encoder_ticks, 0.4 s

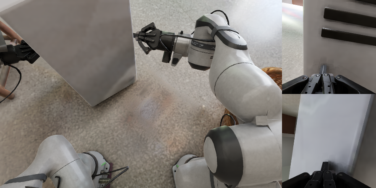R joints 13 -3 -8 -137 102 103 31, 513 45 389, 20 98 -2, -96 19 -21, 0. L joints -51 -59 85 -130 -11 122 84, 478 419 332, 46 -80 -37, -81 -55 18, 0. Camera 43 -19 1074, 31 3 -95, 4 -100 -2
2198,2013,1962,484,3205,3224,2402,0,1463,1379,3018,569,1923,3440,3002,0

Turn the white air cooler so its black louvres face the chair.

2212,1915,1973,372,3148,3167,2392,0,1299,1378,3070,653,1914,3527,2985,0
